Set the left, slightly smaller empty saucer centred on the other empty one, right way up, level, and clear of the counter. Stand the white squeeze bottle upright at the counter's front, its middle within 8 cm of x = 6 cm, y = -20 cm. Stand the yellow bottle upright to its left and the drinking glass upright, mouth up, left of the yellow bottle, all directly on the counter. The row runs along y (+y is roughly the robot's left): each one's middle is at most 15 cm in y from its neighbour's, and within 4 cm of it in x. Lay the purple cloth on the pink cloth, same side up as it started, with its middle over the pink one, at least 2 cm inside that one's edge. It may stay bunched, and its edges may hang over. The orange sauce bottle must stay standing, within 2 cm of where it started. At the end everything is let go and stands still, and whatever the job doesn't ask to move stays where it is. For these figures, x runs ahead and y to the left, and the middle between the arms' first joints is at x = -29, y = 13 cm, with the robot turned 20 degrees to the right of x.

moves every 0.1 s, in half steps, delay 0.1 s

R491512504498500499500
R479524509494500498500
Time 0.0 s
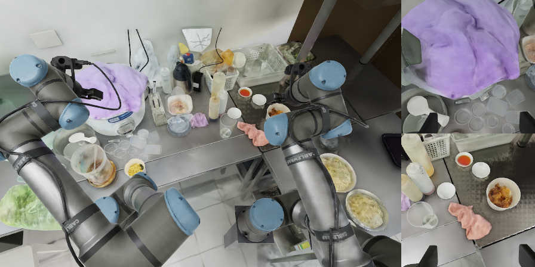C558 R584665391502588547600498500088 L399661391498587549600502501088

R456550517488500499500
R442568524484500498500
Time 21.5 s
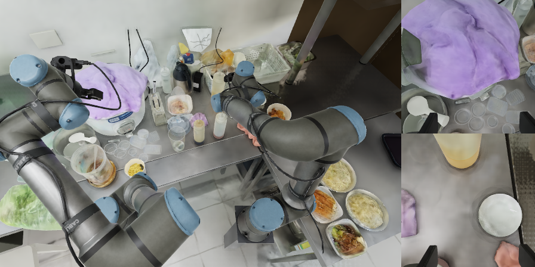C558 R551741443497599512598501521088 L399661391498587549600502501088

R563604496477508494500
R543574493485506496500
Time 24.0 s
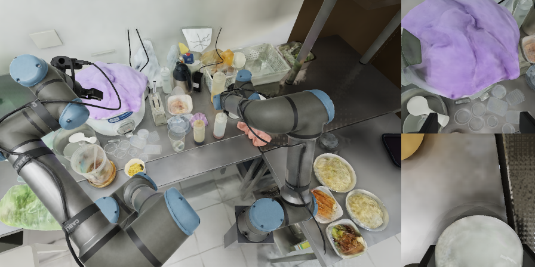C558 R558768452500600499599500517087 L399661391498587549600502501088

hold
hold
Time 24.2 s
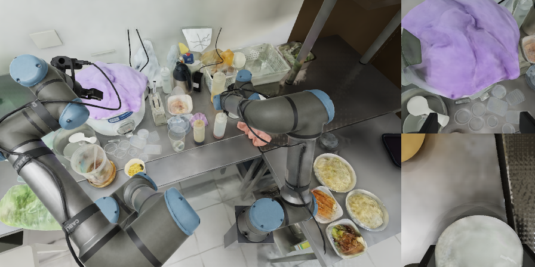C558 R558768452500600500599500517087 L399661391498587549600502501088

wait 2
R506484500
R513470499
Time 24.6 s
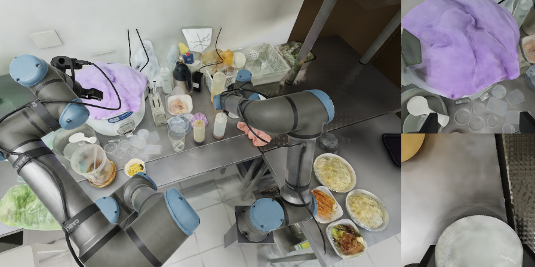C558 R558768452500600500599500517087 L399661391498587549600502501088

R535448507
R554436516
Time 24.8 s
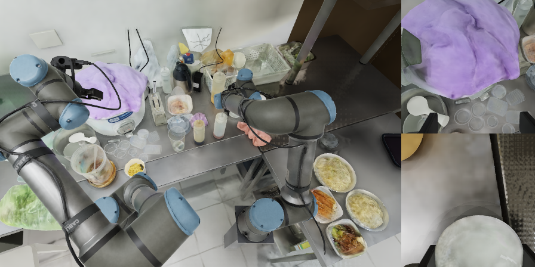C558 R561764452500600499599500517087 L399661391498587549600502501088

R590442534
R610454546
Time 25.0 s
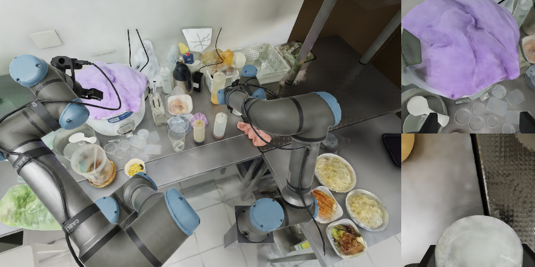C558 R565760453500600499599500517087 L399661391498587549600502501088

R627472559
R627484559
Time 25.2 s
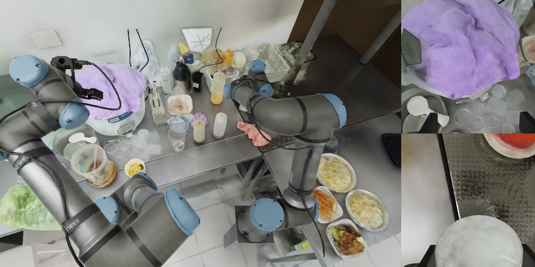C558 R579755459500600500599500517087 L399661391498587549600502501088

R620492553
R610496546
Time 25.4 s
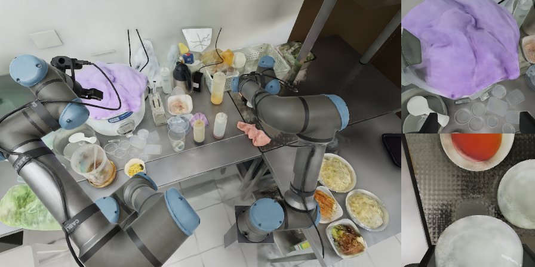C558 R590755465500600500599500517087 L399661391498587549600502501088

R579498531
R558500524
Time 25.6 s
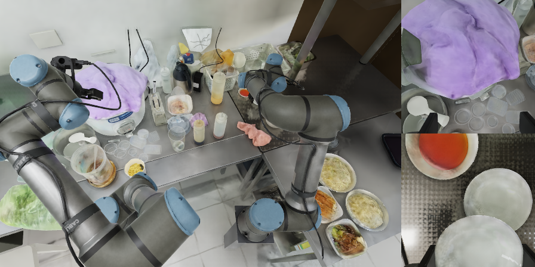C558 R597754467500600500599500517087 L399661391498587549600502501088

R527500509
R513500506
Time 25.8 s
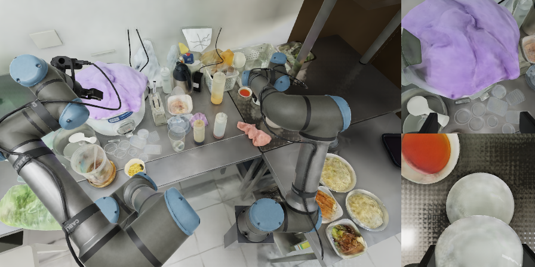C558 R602754469500600500599500517087 L399661391498587549600502501088

hold
hold
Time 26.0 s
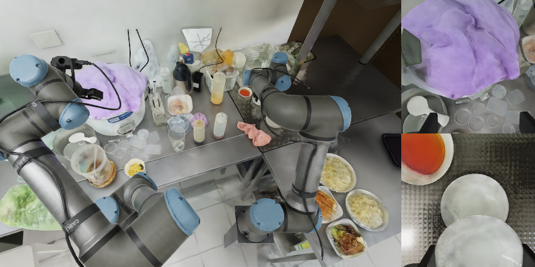C558 R602754469500600500599500517087 L399661391498587549600502501088

R497504512
R496510524
R491520541
R489526549
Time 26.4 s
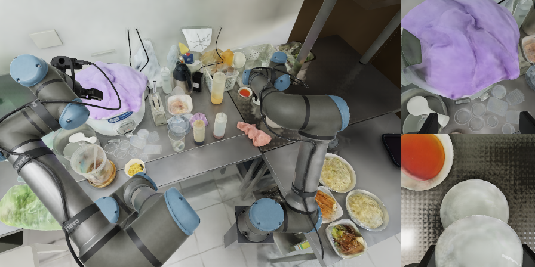C558 R601756472500600500599500517087 L399661391498587549600502501088

R489530541
R493530525
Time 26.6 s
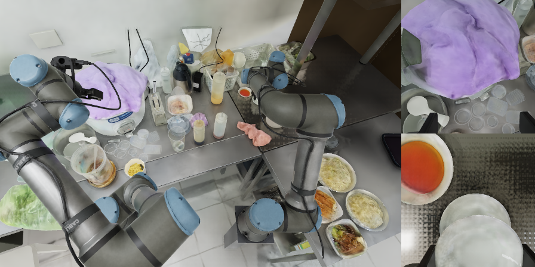C558 R600759477500600500599500517087 L399661391498587549600502501088

R497528510
R498526506
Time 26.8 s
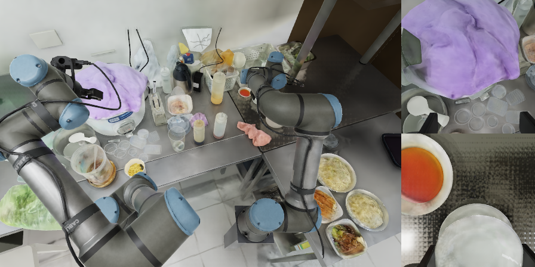C558 R600761478500600500599500517087 L399661391498587549600502501088

R499518502
R500512500
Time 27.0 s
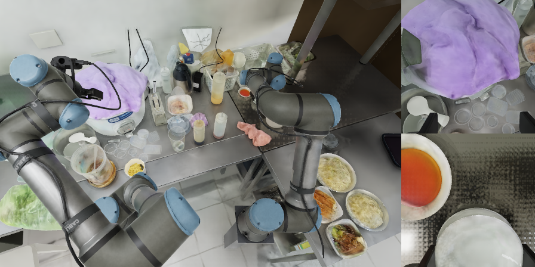C558 R600763478500600500599500517087 L399661391498587549600502501088

R500502500500500500514
hold
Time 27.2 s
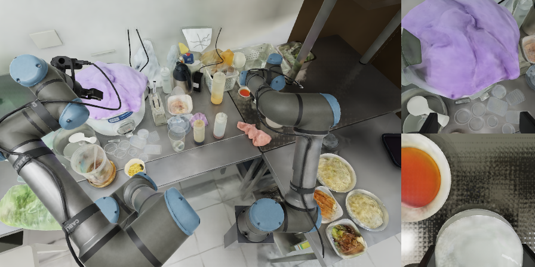C558 R600764478500600500599500517087 L399661391498587549600502501088

hold
hold
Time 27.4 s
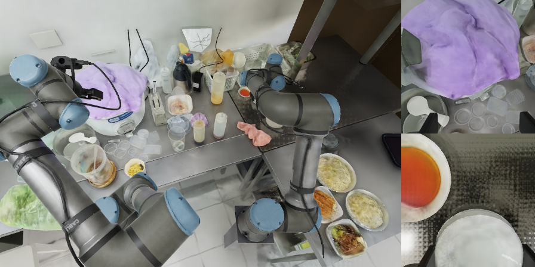C558 R600764478500600500599500517087 L399661391498587549600502501088

hold
hold
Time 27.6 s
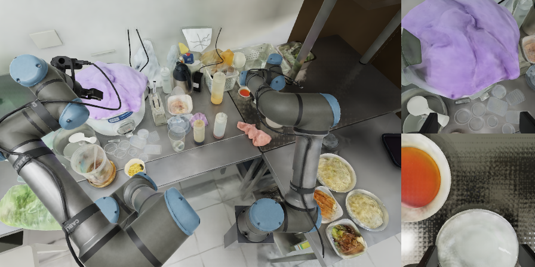C558 R600764478500600500599500517088 L399661391498587549600502501088

R498484499
R498470499
R486440490
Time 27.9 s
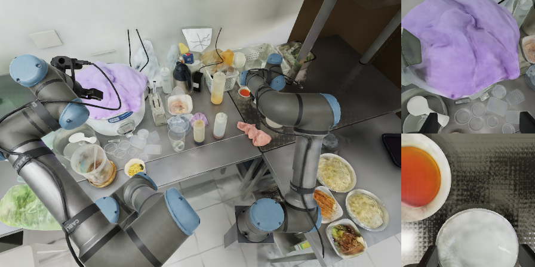C558 R600763478500600500599500517088 L399661391498587549600502501088

R474422483499500502500
R451420466499500504467
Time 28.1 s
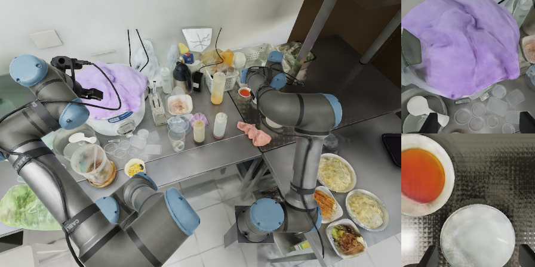C558 R599758477500600500599500517088 L399661391498587549600502501088

R437434458498500506467
R407448444500500508469
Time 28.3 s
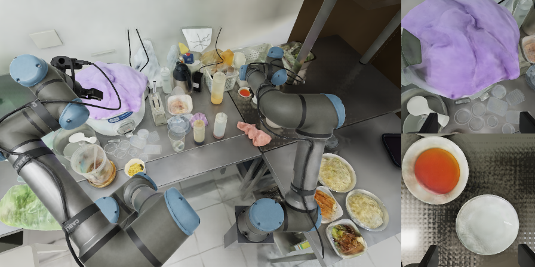C558 R593750473498600499599502517071 L399661391498587549600502501088

R390452440499498510484
R375458434499498510500
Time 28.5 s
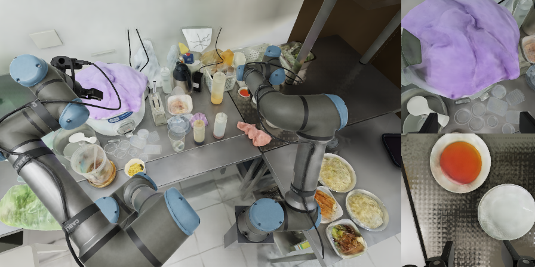C558 R584745467495600499598505517055 L399661391498587549600502501088

R374460437497498510500
R370466436497500510500
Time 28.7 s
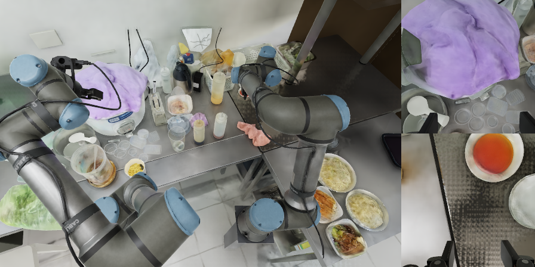C558 R575743463493600498598507518055 L399661391498587549600502501088

R370470436499498510500
R368474436499498510500
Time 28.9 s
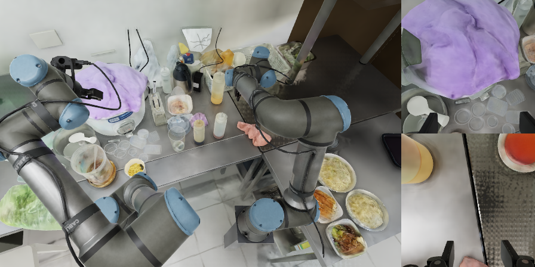C558 R564740457490599497598511518055 L399661391498587549600502501088

R368476436499498510500
R366486437497500510500
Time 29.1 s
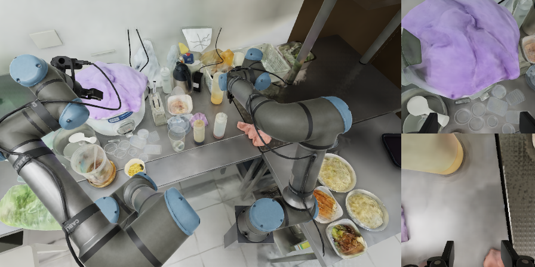C558 R552738452487599497597514519055 L399661391498587549600502501088

R366496437499500510500
R369516440499498510500
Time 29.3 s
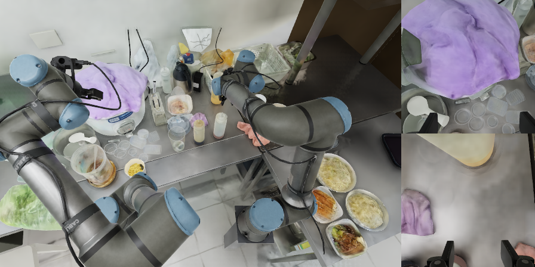C558 R540737446484599496597517519055 L399661391498587549600502501088

R372530443499498512500
R394550455497498510500
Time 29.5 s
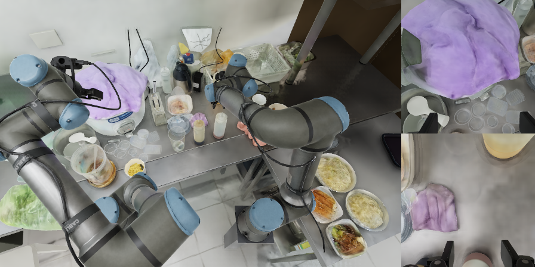C558 R525739439480598496596521519055 L399661391498587549600502501088

R416560467497500510500
R449558480
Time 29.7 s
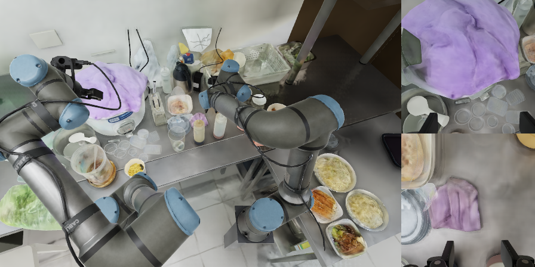C558 R517744436477597495595524519055 L399661391498587549600502501088

R468546487
R487524494
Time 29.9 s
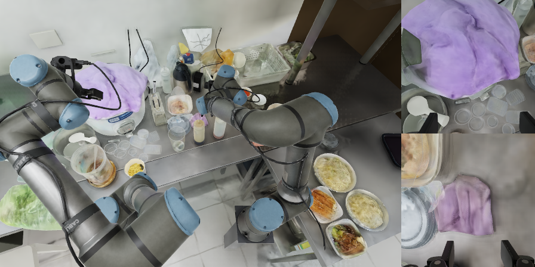C558 R514748435476597495595525519055 L399661391498587549600502501088

R494512498
hold
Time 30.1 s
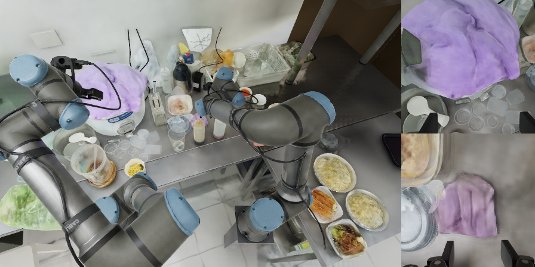C558 R513750434476597495595525519055 L399661391498587549600502501088

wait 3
R497508512
R496518522499498502500
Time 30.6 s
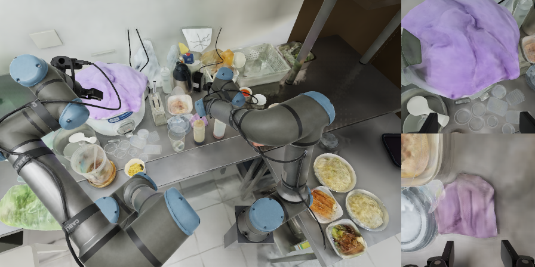C558 R513750435476597494595525519055 L399661391498587549600502501088

R494532538
R494540544
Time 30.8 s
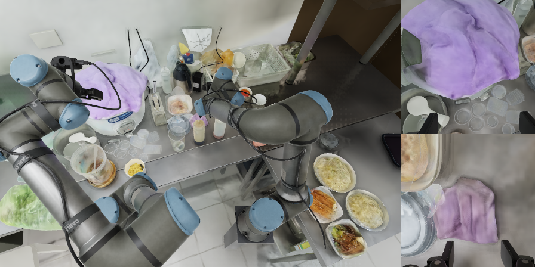C558 R513752437475597494595525520055 L399661391498587549600502501088

R495538536
R498532522
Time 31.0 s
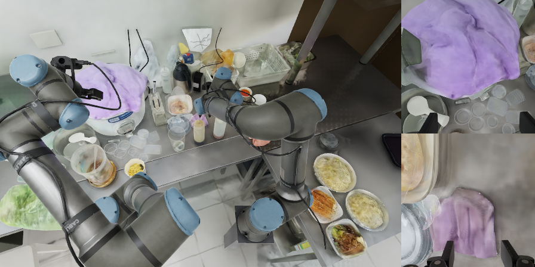C558 R512756441475597494595526520055 L399661391498587549600502501088

R499526510
R500526508
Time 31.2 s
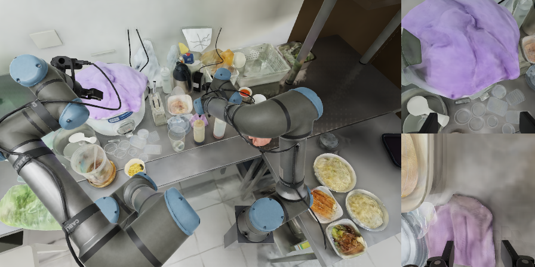C558 R512759442475597494595526520055 L399661391498587549600502501088

R499524502
R500524500
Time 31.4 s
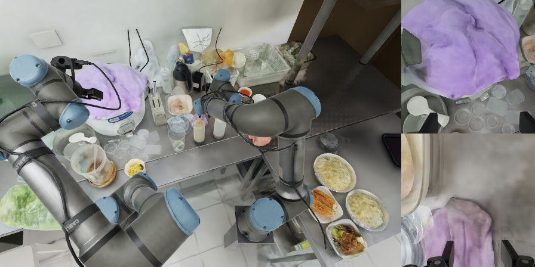C558 R511761443475597494595526520055 L399661391498587549600502501088

R501518498500500500460
R500510500500500500460
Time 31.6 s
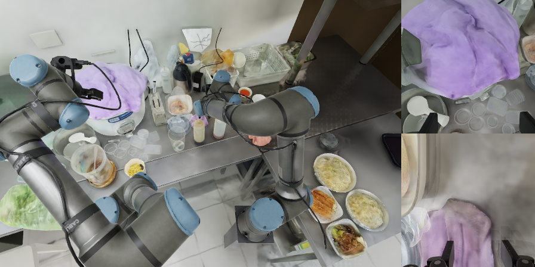C558 R511762443475597494595526520054 L399661391498587549600502501088

R502506499500500500460
R503508497500500500462
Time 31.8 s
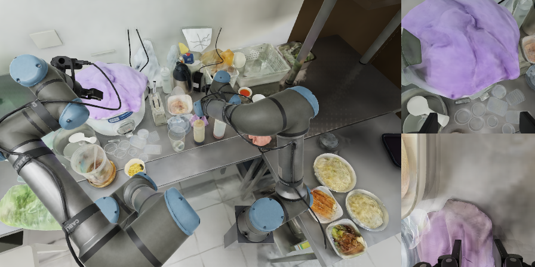C558 R511763443475597494594526520030 L399661391498587549600502501088

R502504499500500500470
R502502499500500500472
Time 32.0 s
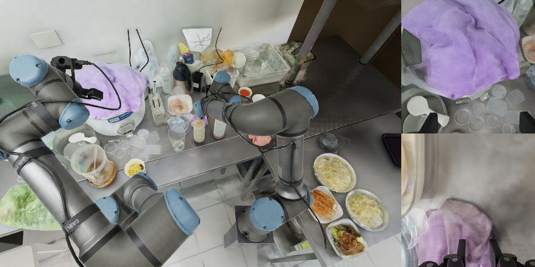C558 R511763443475597495594526520029 L399661391498587549600502501088

R502500499500500500472
R502498499500500500472
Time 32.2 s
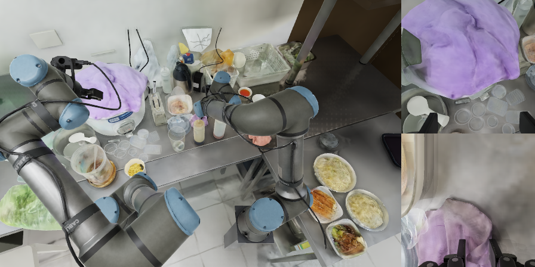C558 R511763443475597495594526520028 L399661391498587549600502501088

R503486497
R503472495
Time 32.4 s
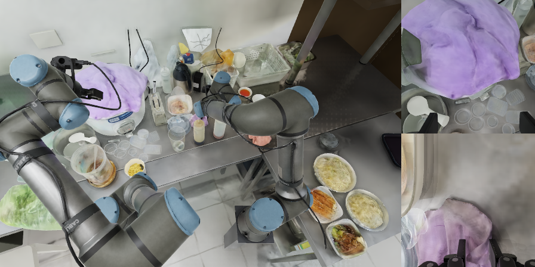C558 R512763443475597494594526520028 L399661391498587549600502501088

R504446493
R503428490
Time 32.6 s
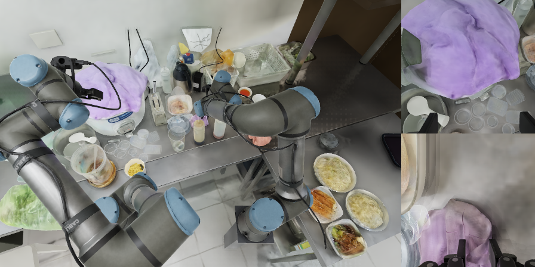C558 R512761442475597494595526520028 L399661391498587549600502501088

R503414488
R504414486
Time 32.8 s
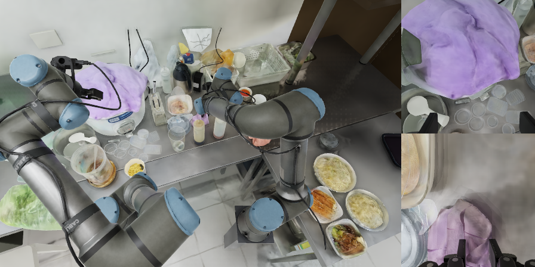C558 R513753441475597494595526520028 L399661391498587549600502501088

R503430490
R502448492
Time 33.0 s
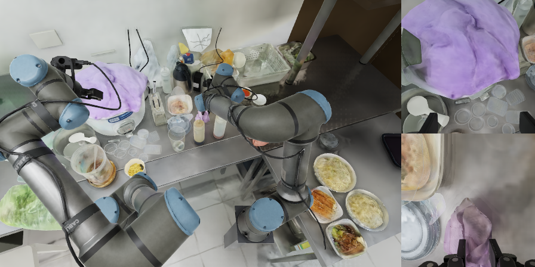C558 R513747440475597494595526520028 L399661391498587549600502501088

R501474498
R498486499
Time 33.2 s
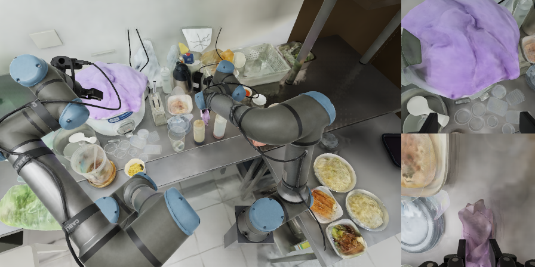C558 R513744439475597494595526520028 L399661391498587549600502501088

R498494501
R498496501
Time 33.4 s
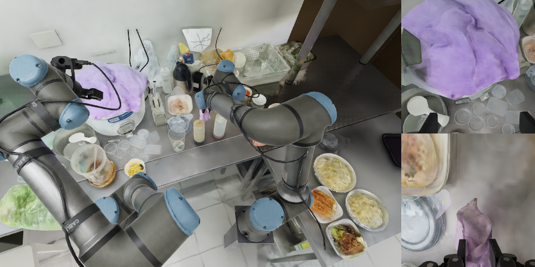C558 R513743439475597494595526520028 L399661391498587549600502501088

hold
R499496502
